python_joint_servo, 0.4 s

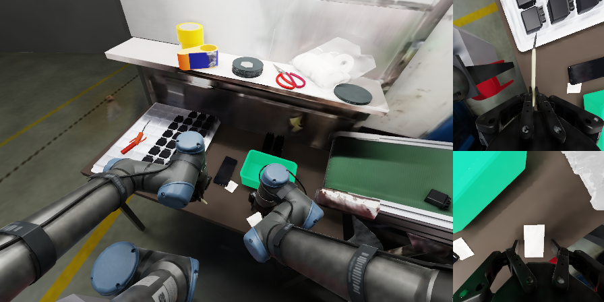R joints -33 -100 -132 -38 90 97, 337 -25 16, 0 0 -100, -65 -76 0, 74. L joints -81 -68 -142 -60 90 -63, 296 214 104, 0 0 -100, 95 -31 0, 7. Camera -6 20 778, 63 19 -75, 33 -94 3
right.servo_j([-0.580, -1.746, -2.305, -0.663, 1.568, 1.685])
right.gripper.move(0.074)
left.servo_j([-1.407, -1.187, -2.485, -1.043, 1.576, -1.103])
left.gripper.move(0.007)

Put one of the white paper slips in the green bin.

right.servo_j([-0.580, -1.763, -2.311, -0.640, 1.568, 1.685])
right.gripper.move(0.075)
left.gripper.move(0.000)
